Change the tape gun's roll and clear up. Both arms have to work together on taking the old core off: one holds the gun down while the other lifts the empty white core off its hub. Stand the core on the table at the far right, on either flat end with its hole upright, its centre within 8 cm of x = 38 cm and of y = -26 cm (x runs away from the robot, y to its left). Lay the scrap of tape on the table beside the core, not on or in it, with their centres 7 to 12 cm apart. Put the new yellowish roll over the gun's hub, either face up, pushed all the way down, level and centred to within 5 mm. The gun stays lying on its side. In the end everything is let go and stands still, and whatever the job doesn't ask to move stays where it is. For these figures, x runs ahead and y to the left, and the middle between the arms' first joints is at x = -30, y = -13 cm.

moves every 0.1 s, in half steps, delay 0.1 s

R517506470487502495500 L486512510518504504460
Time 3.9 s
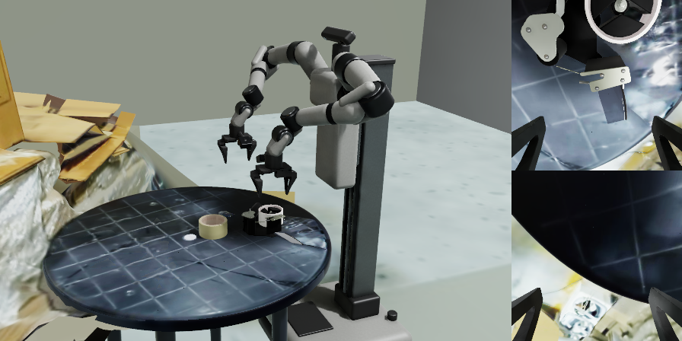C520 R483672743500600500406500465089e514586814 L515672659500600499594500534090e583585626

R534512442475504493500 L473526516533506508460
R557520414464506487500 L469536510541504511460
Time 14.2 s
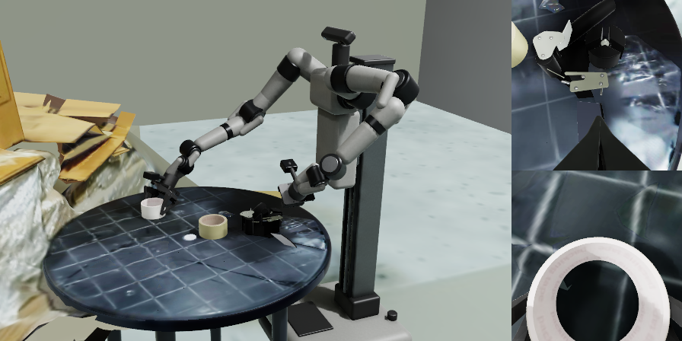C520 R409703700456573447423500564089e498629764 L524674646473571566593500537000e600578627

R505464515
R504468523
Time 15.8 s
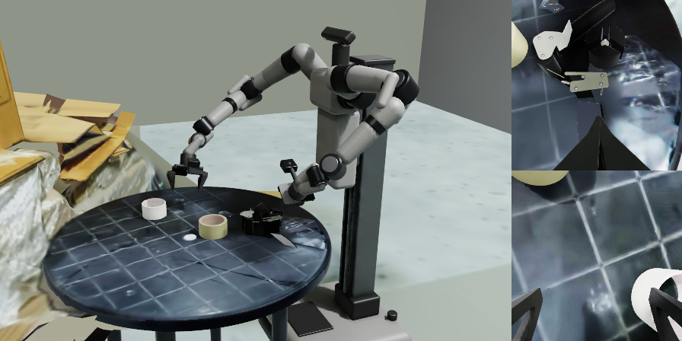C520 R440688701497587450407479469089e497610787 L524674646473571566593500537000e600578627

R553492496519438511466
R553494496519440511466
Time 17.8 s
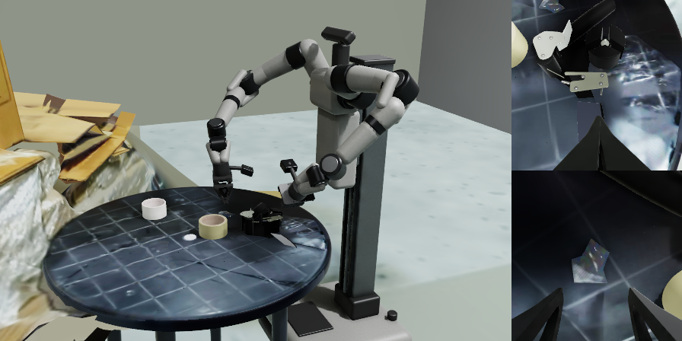C520 R474692699510599501508500400054e494603775 L524674646473571566593500537000e600578627

R494526504498498510500
R488552509499496519500
R491566507499498515500
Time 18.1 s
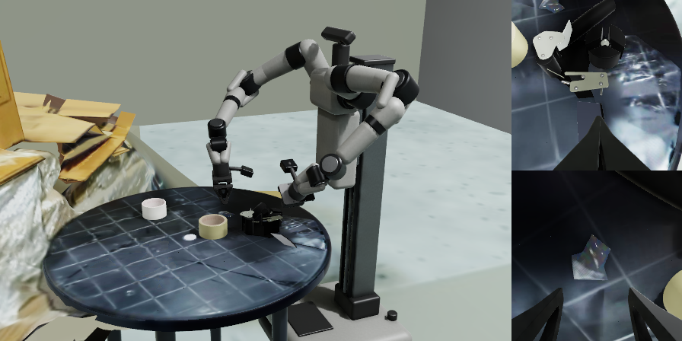C520 R473694699505600501509500400054e494604775 L524674646473571566593500537000e600578627

R501566504500500506500
R496544499
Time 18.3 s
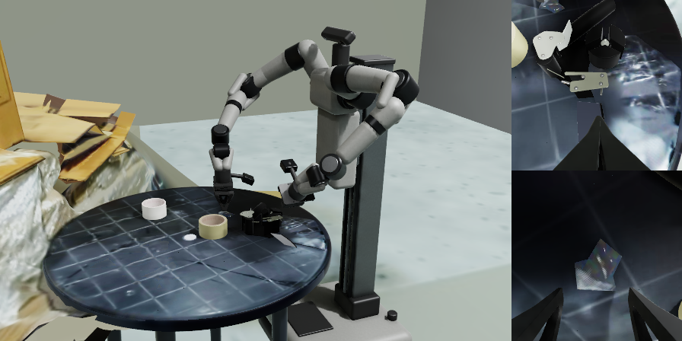C520 R472701701502600501510501401054e495607775 L524674646473571566593500537000e600578627

R498524495
R498514495
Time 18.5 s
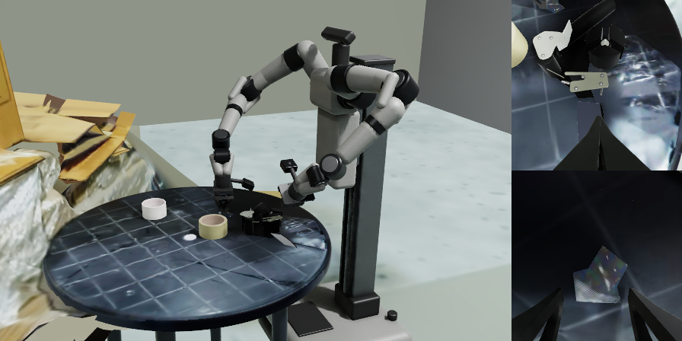C520 R472705701501600501510501400054e495609775 L524674646473571566593500537000e600578627

R496512494
R497514497
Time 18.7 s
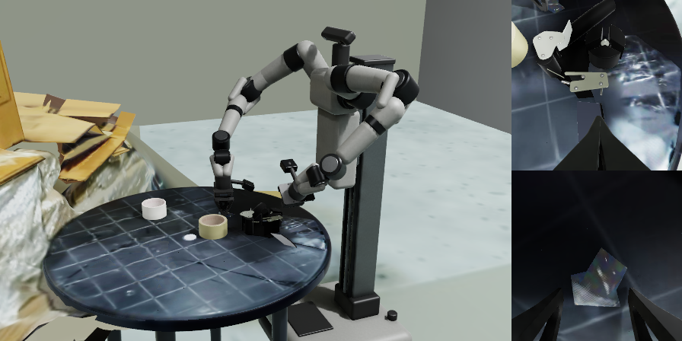C520 R472706701501600501510501400054e495610774 L524674646473571566593500537000e600578627

R497512497
R497512497
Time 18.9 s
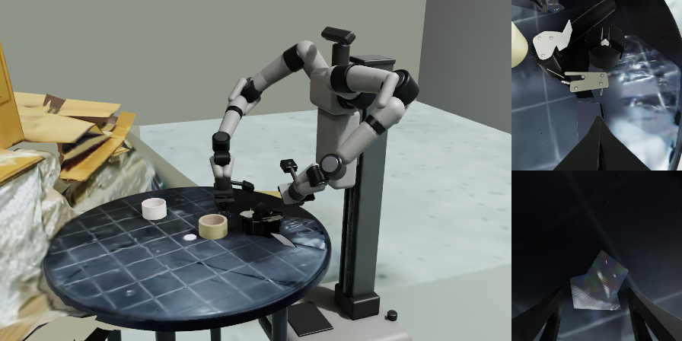C520 R472707701501600501510501400054e495610774 L524674646473571566593500537000e600578627

R497512497
R498510495
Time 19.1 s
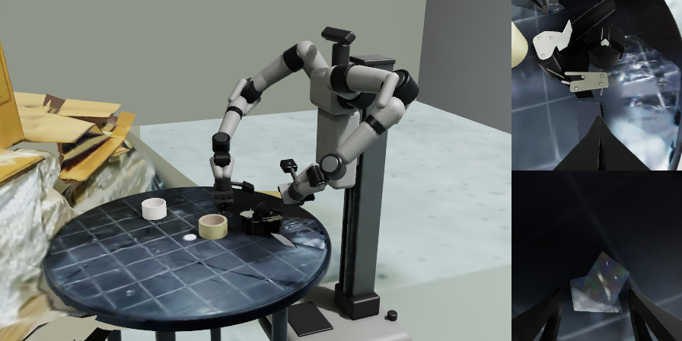C520 R472707701501600501510501400054e495611774 L524674646473571566593500537000e600578627

R498510495
R499510497
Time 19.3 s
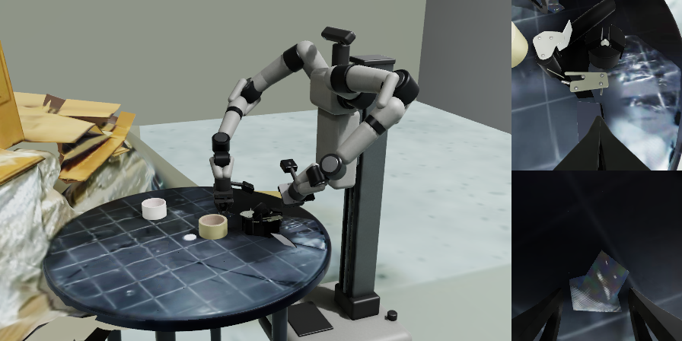C520 R472707701501600501510501400054e495611774 L524674646473571566593500537000e600578627

R499510497
R499510497
R499510497
R501510498
R501510498
R501506498
R499502497497502501500
R501502498497500501485
